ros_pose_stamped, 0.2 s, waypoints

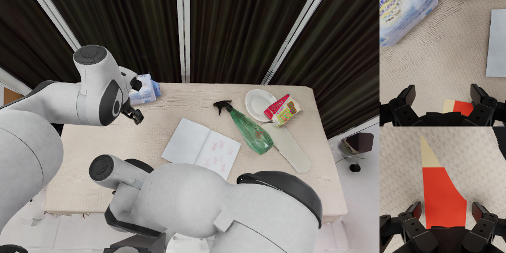R 295 267 11, 1 -1 -100, -84 55 -1, 79. L 507 287 188, 1 4 -100, -38 -92 -5, 85. Camera 199 33 862, 39 3 -92, 7 -100 0
right_pose: {position: {x: 0.2951, y: 0.2673, z: 0.0115}, orientation: {x: -0.476, y: 0.879, z: -0.006, w: 0.005}}
right_gripper: {position: 0.0790}
left_pose: {position: {x: 0.5067, y: 0.2865, z: 0.1878}, orientation: {x: -0.981, y: 0.195, z: -0.003, w: 0.023}}
left_gripper: {position: 0.0850}

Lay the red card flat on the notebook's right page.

right_pose: {position: {x: 0.2963, y: 0.2692, z: 0.0048}, orientation: {x: -0.478, y: 0.878, z: 0.000, w: 0.001}}
